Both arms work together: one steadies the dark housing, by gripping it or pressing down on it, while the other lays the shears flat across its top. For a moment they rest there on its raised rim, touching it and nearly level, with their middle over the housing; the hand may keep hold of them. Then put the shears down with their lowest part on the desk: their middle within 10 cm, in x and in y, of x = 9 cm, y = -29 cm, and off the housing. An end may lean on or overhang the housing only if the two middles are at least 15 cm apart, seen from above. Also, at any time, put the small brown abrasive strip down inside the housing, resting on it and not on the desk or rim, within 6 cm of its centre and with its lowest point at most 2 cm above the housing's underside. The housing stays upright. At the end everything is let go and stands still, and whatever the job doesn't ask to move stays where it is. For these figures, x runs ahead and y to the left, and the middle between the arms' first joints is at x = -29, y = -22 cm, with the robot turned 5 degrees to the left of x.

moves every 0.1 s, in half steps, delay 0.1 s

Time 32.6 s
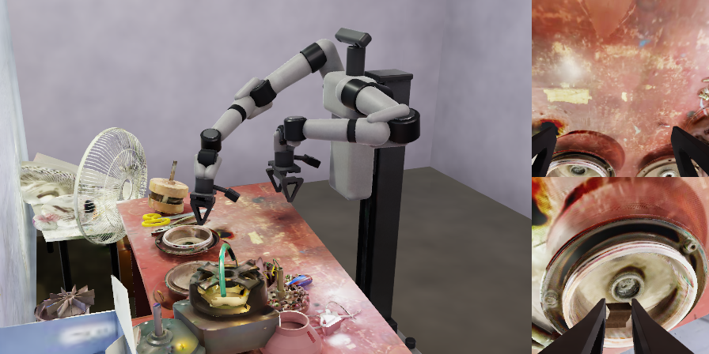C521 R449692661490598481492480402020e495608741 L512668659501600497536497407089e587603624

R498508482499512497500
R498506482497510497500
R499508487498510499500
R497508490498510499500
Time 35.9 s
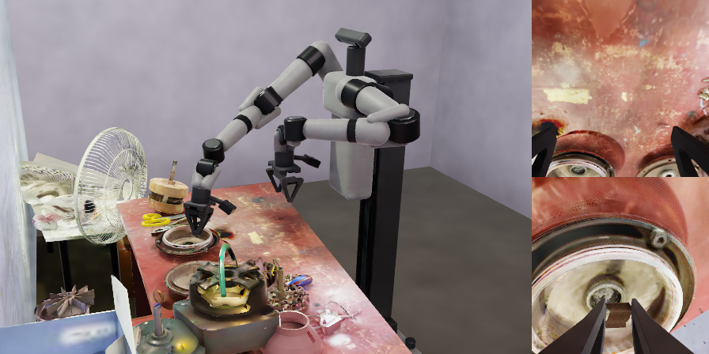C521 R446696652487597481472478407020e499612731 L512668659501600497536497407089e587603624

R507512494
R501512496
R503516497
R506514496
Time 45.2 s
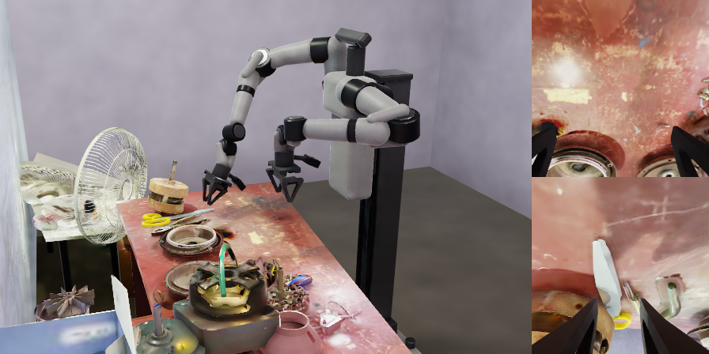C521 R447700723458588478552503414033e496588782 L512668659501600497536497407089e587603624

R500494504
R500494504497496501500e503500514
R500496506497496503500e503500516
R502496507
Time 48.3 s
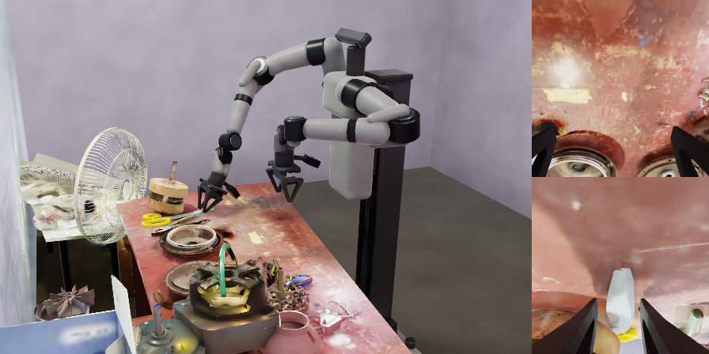C521 R442708724456586475555504417033e494596781 L512668659501600497536497407089e587603624

R494510493
R496506494
R500506496
R500504496
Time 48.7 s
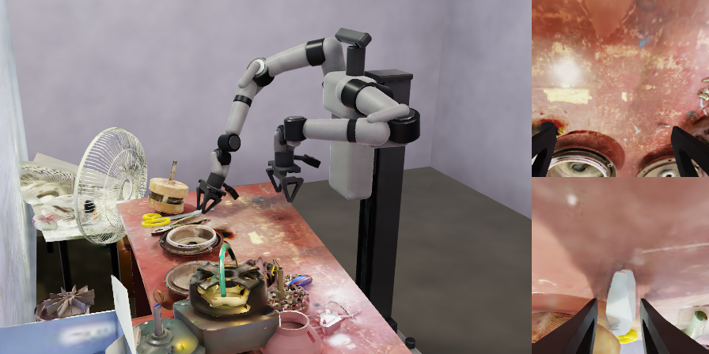C521 R441708724456586475555504417033e494597780 L512668659501600497536497407089e587603624

R501504496
R501504496
R501504496
R501504496503502499466
R501502496503502499466
R501502496503500499478
R499502497502500501478
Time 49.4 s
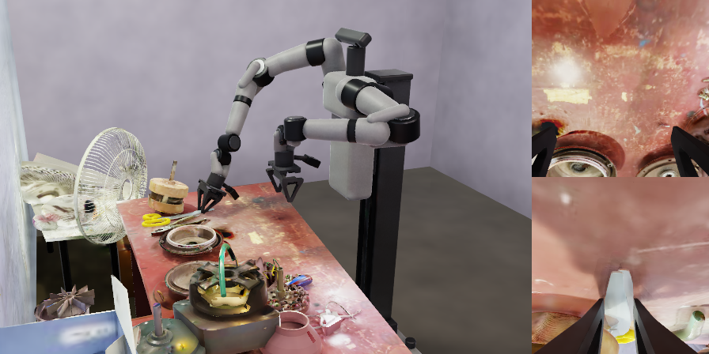C521 R441708723457586475556504417022e494597780 L512668659501600497536497407089e587603624

R501502498502500501478
hold
hold
hold
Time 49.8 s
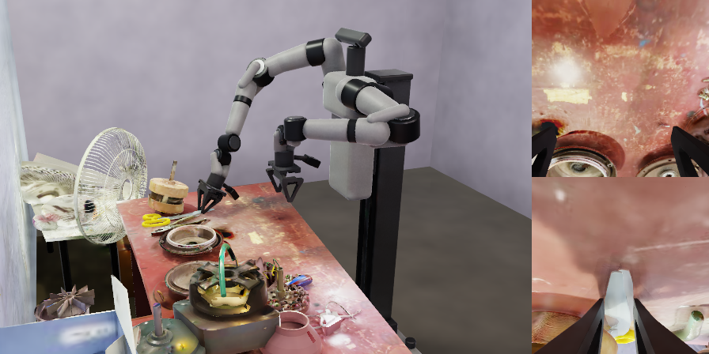C521 R441708723456586475556504417022e494597780 L512668659501600497536497407089e587603624

hold
R500500500
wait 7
L493500495e498502499
L475504487500496506500e494510500
L449506471500492513500e487520501
L427510462502488518500e478528502
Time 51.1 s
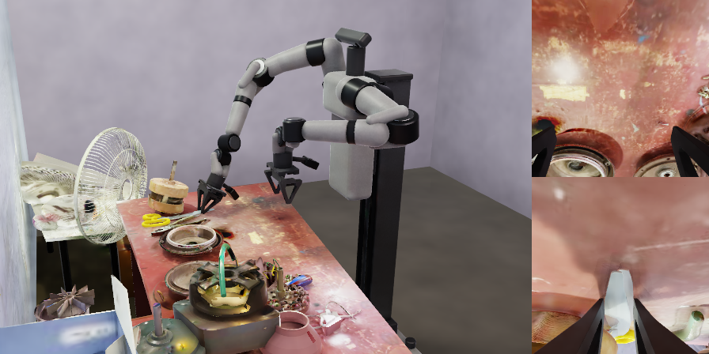C521 R441708723456586475556505417022e494597780 L509669656499600497537497407089e586605624

L410512454503488520500e467534503
L401516455503490520500e457540506
L393520454502490522500e447540510
L392526462503490520500e438538513
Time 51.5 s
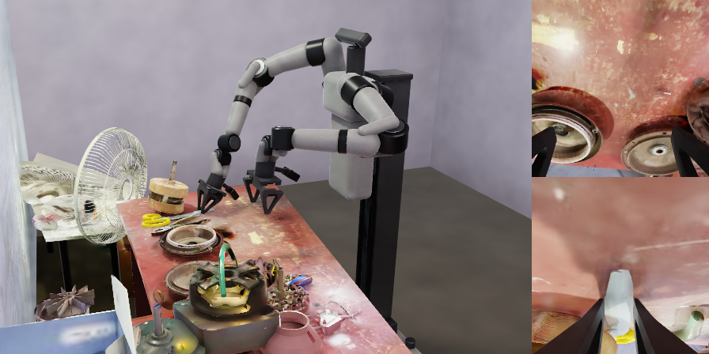C521 R441708723456586475556505417022e494597780 L491672646486599496546503411089e579612625

L394530469500494517500e429536519
L399534480500498513500e423530525
L404534494498502510500e419522530
L412534502495504507500e420514532
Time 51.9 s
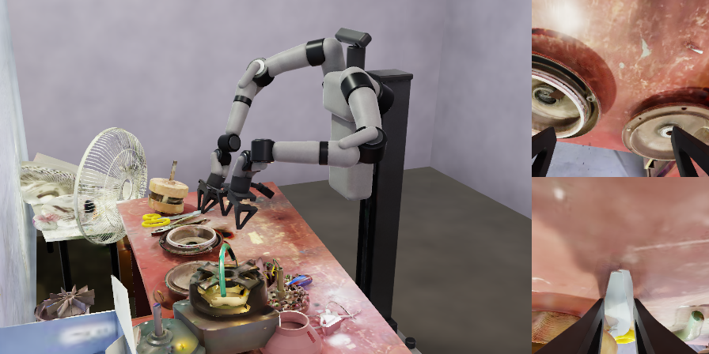C521 R441708723456586475556505417022e494597780 L471680638476597494550507414089e566618629

L420532513494506504500e423508536
L432528517495508502500e429504538
L445522522494510500500e438498535
L456516520494510500500e448496530
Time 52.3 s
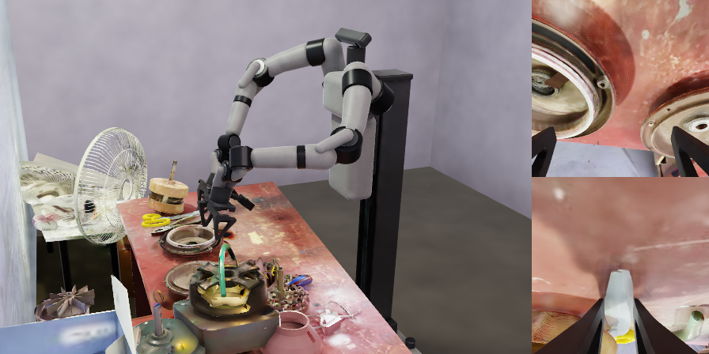C521 R441708723456586475556505417022e494597780 L458688638475596490547503412089e552620636

L468510518496508499500e461494524
L481506510e477496515
L492502505e491498507
L499500504
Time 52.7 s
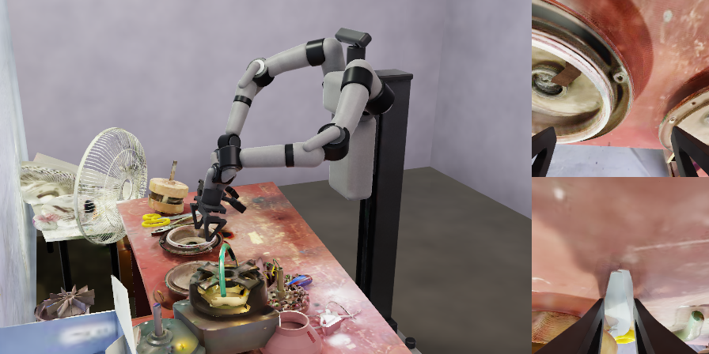C521 R441708723456586475556505417022e494597780 L452690641475596488544501410089e545619640

hold
hold
hold
R498494499496494494490 L498512506500502500460
R498488499492488488490 L497522509500502500460
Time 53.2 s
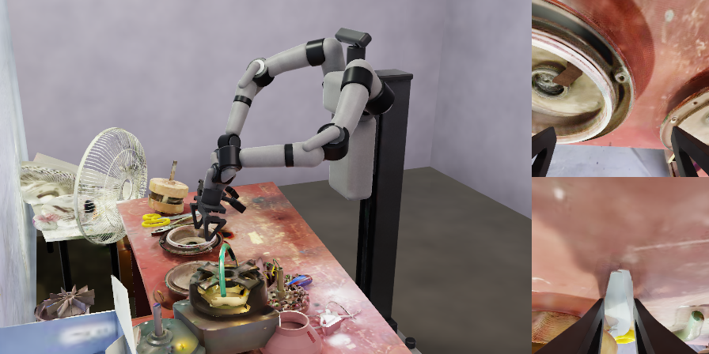C521 R441708723457587475556504417022e493597780 L452690641475596488543500410082e544620640

R496488500492488488490 L497522509500502500460
R496484499491488490490 L497528508500502500477
R495480496488486487490 L495530502500500500493
R495478490489492490490 L495532502
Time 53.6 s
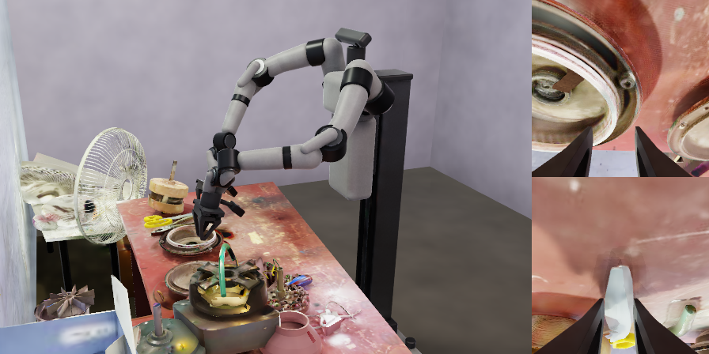C521 R442707722467589467563495422022e493597779 L451694642474596488542500409032e543621642

R495476485491500497490 L494530504
R499474478490504498490 L496516500500500500468
R499472474488504498490 L497506501500500500468
R494476483492502499490 L497500501502498501482
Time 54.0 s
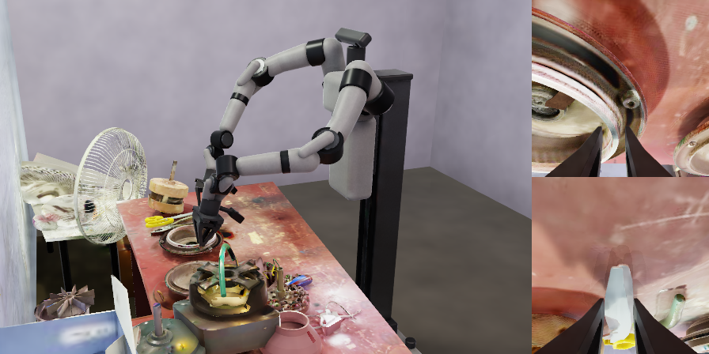C521 R443705720471588463563488423022e493596780 L450699642475596488541499409014e541623644

R492474488497500503490 L499502497500498500489
R494470487499498504490 L499502497500498500489
R497468486499496504490 L500502500500500500490
R495472492
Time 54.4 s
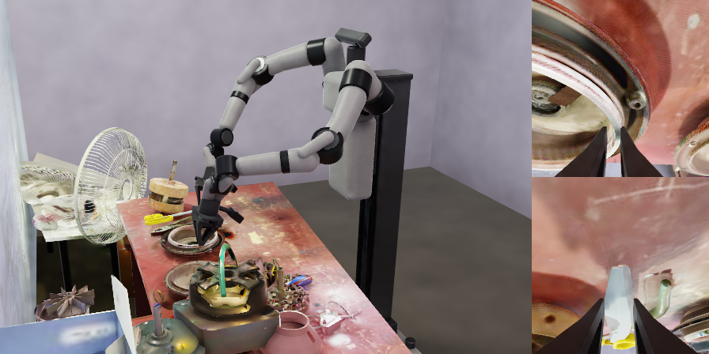C521 R443702717471588461564487424022e494595779 L450699642475596488542500409010e541623644

R496478494500498504490
R495480496500498504490
R495478496500496504490
R494480498500496504490
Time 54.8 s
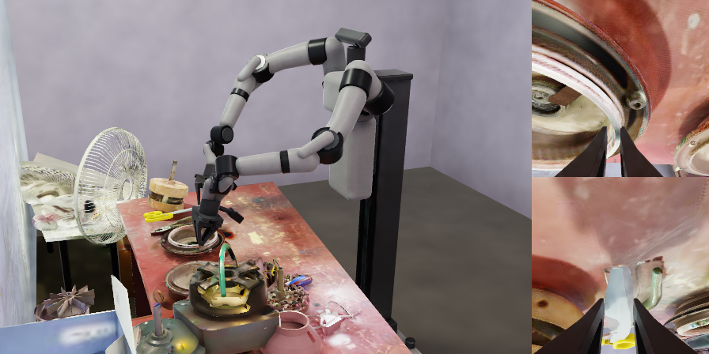C521 R443699715471587461565488425022e494593779 L450699642475596488542500409010e541623644

R495482496
R495482496500498504490
R497480497502496505490
R498480495502496505490
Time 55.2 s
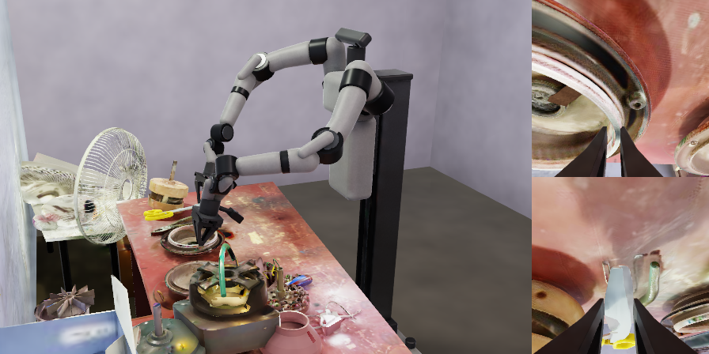C521 R444697715470587461567490426022e494591779 L450699642475596488542500409010e541623644

R495480496500496506490
R495482496500496504490
R495482496
R493480495500498504490
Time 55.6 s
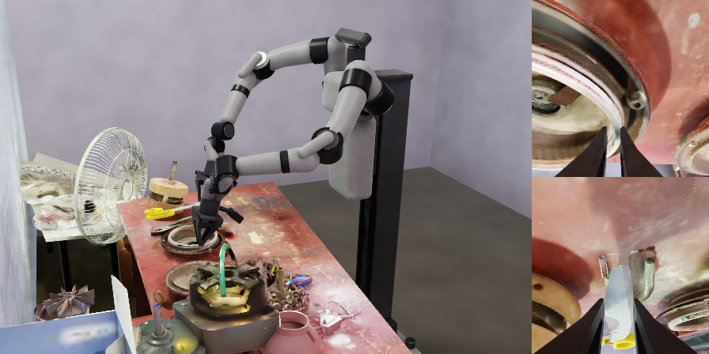C521 R444696714470587462568492427022e494590779 L450699642475596488542500409010e541623644

R495480496502498507490
R497484497
R496488499
R492490499
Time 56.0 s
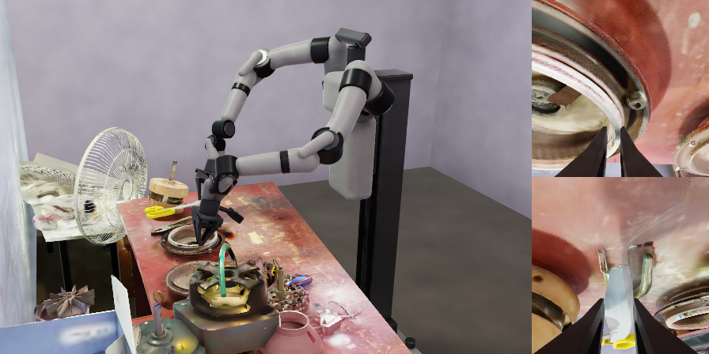C521 R444694714469587463569494428022e495588779 L450699642475596488542500409010e541623644

R492490499
R494492500
R496494499
R498496499
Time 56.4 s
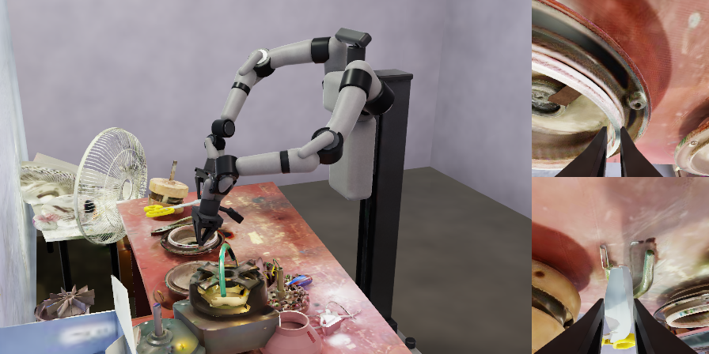C521 R444694714468587463569495428022e495588779 L450699642475596488542500409010e541623644

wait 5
R505500487
R509500476500498500490
R511502470502496501490
R513500464
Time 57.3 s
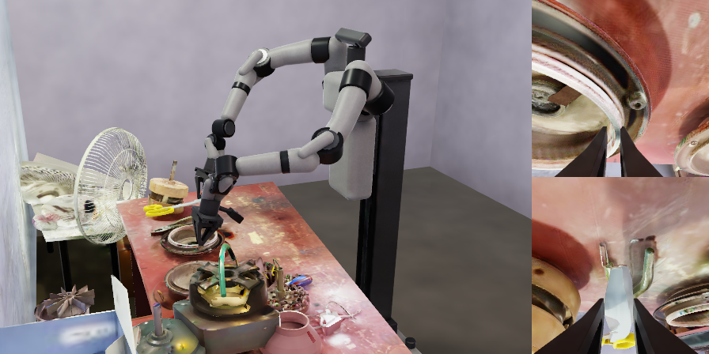C521 R444693713467587463569495428022e495588778 L450699642475596488542500409010e541623644

R514500462
R513500464503498499490
R516500463
R516500463503498499490
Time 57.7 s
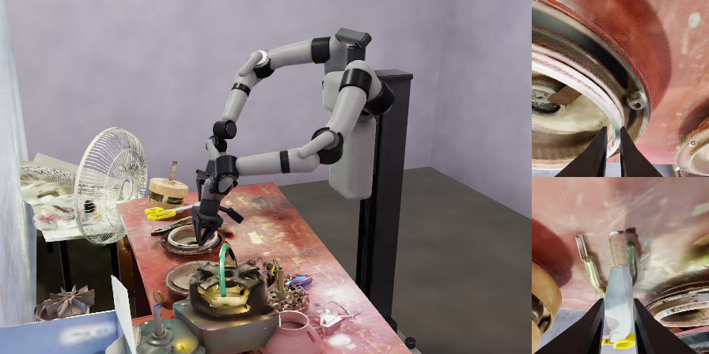C521 R446693707468587463571497430022e494588775 L450699642475596488542500409010e541623644

R511500466
R512502468504498501490
R513502464
R511502476
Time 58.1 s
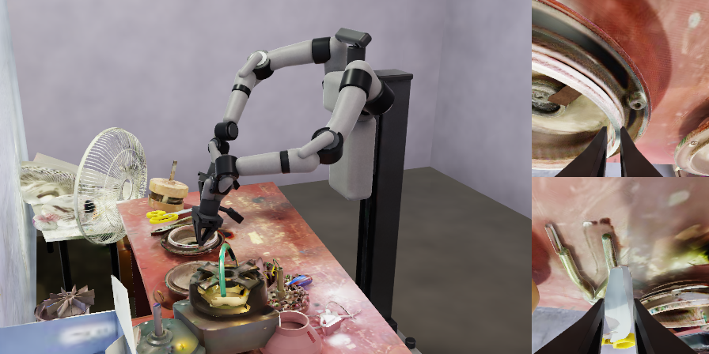C521 R448693700467587464572499431022e494589772 L450699642475596488542500409010e541623644

R509500476501500498490
R509504476503500499490
R512502466503498499490
R513502464
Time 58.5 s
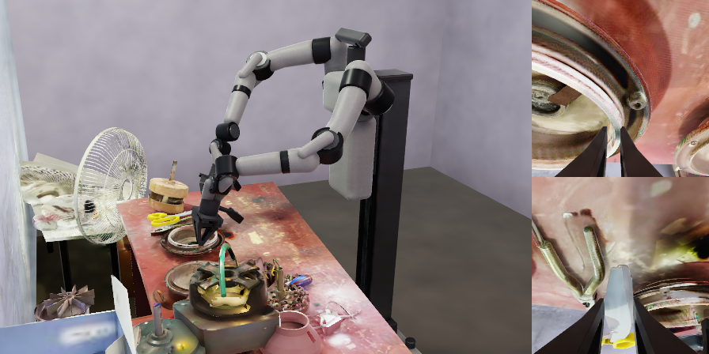C521 R449693696467587464573499432022e493589769 L450699642475596488542500409010e541623644

R512504468504498500490
R509504471
R511504470
R509504476
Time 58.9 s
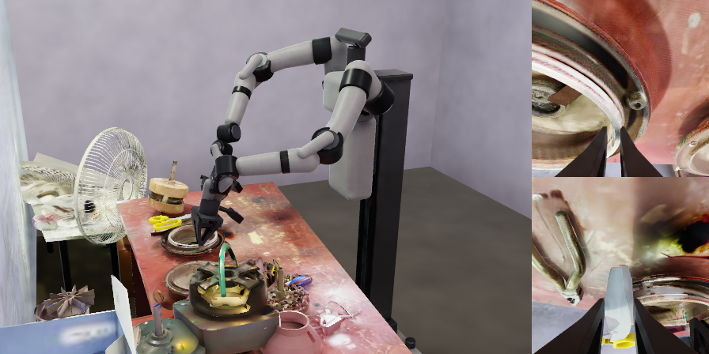C521 R451692689467588465574501433022e493590765 L450699642475596488542500409010e541623644

R511506476503500499490
R510506474504500500490
R512504468
R514504469503498499490
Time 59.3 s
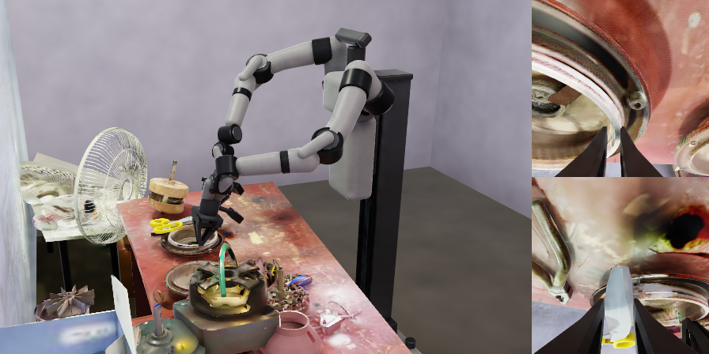C521 R453692685467588466574502433022e493591762 L450699642475596488542500409010e541623644

R511506476
R508506479
R508504479503500499490
R507504486
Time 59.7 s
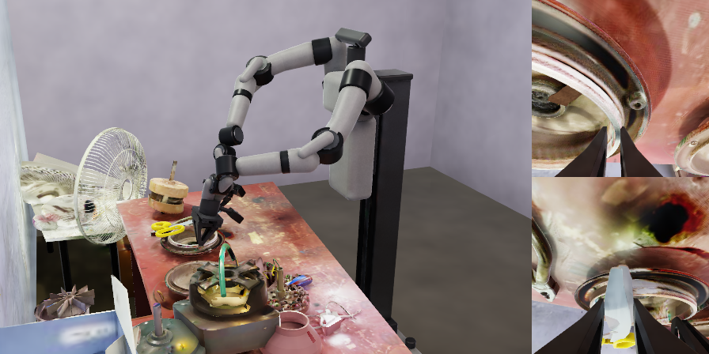C521 R454693681467588466575503434022e493592759 L450699642475596488542500409010e541623644

R507506486
R505510487
R507512488
R509510488503500499490
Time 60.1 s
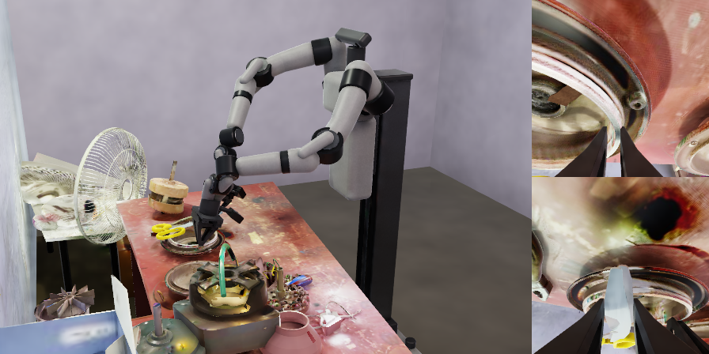C521 R455693679467588467576504435022e493593757 L450699642475596488542500409010e541623644

R507510488
R503508491
R502508494
R501512496
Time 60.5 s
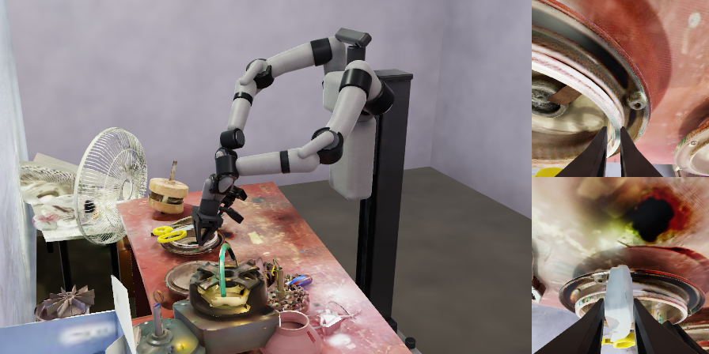C521 R456694677467588467576504435022e493594755 L450699642475596488542500409010e541623644

R501514496
R504514495
R504512495
R503512499
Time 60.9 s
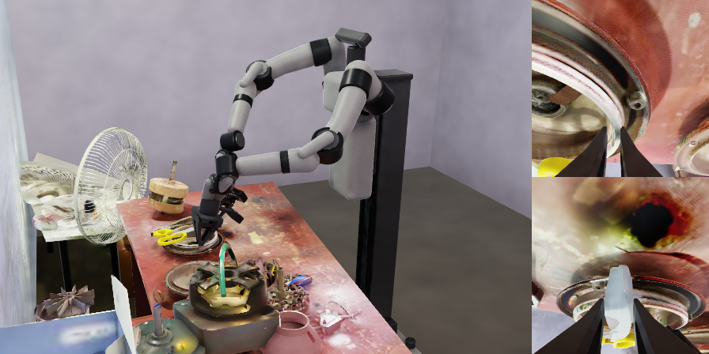C521 R456696677467589467576504435022e493595755 L450699642475596488542500409010e541623644

R501514498
R501514498
R501516498
R503516499
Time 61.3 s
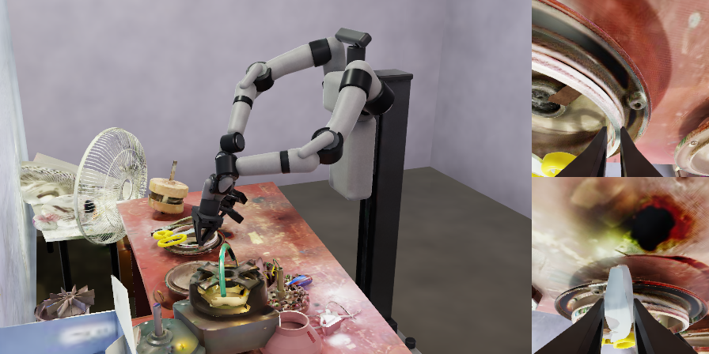C521 R456697676467589467576504435022e493596754 L450699642474596488542500409010e541623644

R504514500
R506514502
R508512503
R508512503
R506512500
R506510500
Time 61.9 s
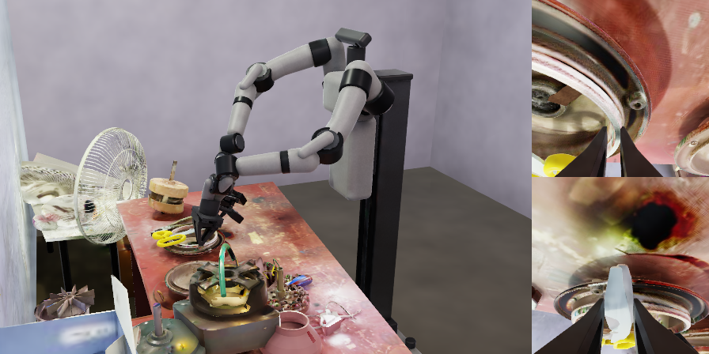C521 R455697676467588467576504435022e493596754 L450699642474596488542500409010e541623644

R506510502
R508510503
R508510503
R508510503
R508510503
R508510503
R508508503
R508510503
R508510503
R508508503
R510488508
R514468514
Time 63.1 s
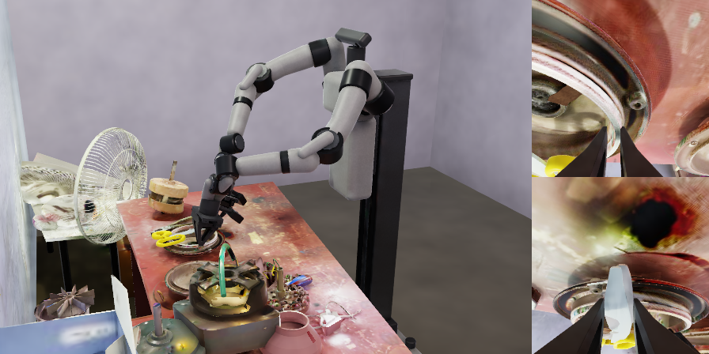C521 R456697676467588467575504434022e493596755 L450699642474596488542500409010e541623644

R518470521
R503476527501500503490
R502484529
R507486528499500502490
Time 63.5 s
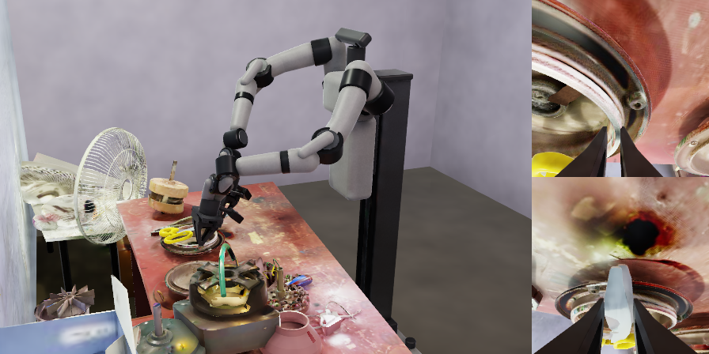C521 R460695680469589467577503436022e493593758 L450699642474596488542500409010e541623644

R509482522
R504482518499498504490
R503484520
R505486521
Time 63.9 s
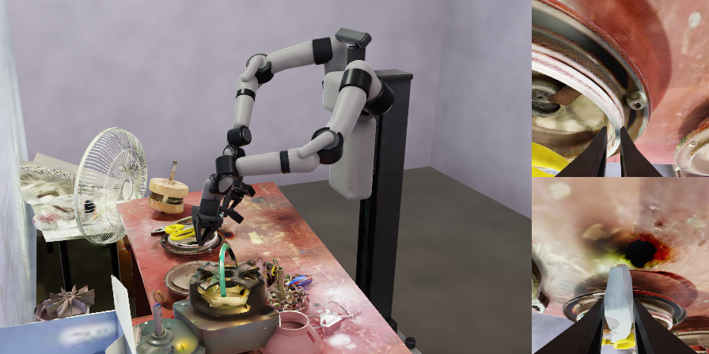C521 R463694684470589467577503437022e493590762 L450699642474596488542500409010e541623644

R508488524
R506488525
R506488524499498504490
R504488523
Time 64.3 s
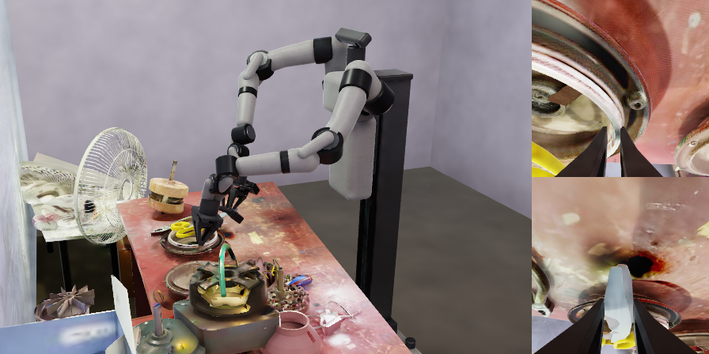C521 R467694689470589467578503437022e494588766 L450699642474596488542500409010e541623644

R506488524
R505486517
R505486517499498502490
R506488519
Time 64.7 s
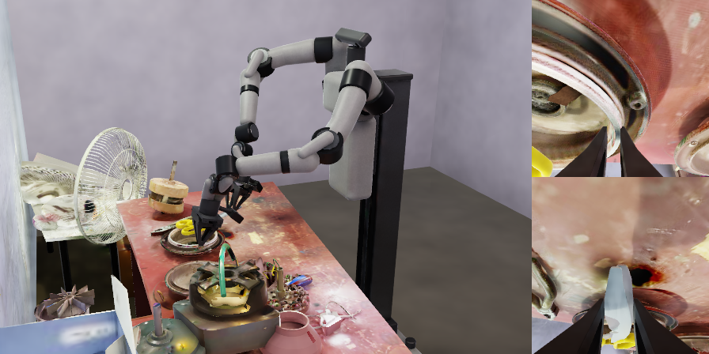C521 R470694694470590467578503438022e495586770 L450699642474596488542500409010e541623644

R507488522
R509490522
R509488522499498504490
R507486522
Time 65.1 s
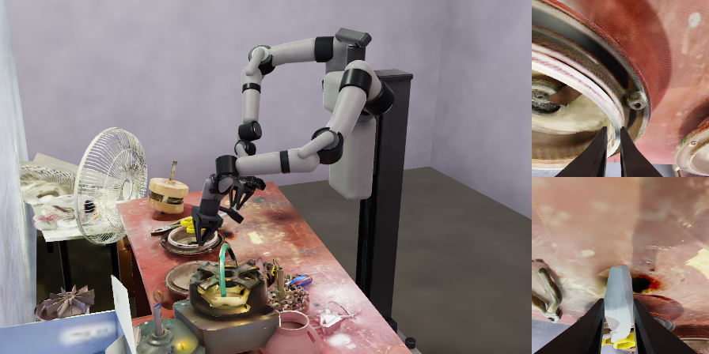C521 R473694698471590466579503439022e495584773 L450699642474596488542500409010e541623644

R509488522
R503488516
R503488516499498504490
R506488519
